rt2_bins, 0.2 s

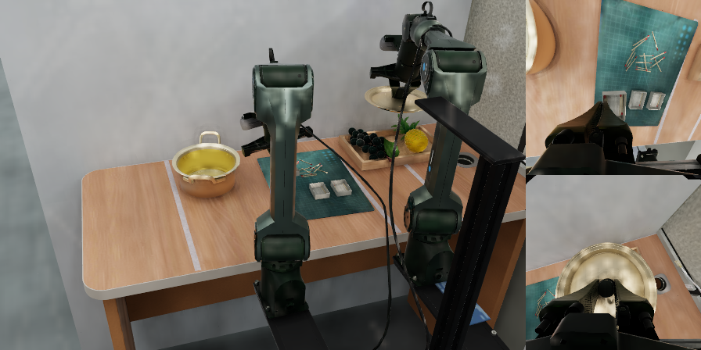R 399 -280 194, 45 -14 -88, -31 -95 0, 22. L 307 58 82, 1 -12 -99, 10 -99 12, 2. Camera -690 379 734, 81 -23 -54, -27 -96 0

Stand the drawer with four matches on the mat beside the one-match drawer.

0 128 128 128 128 128 128 228 125 124 118 128 128 120 254
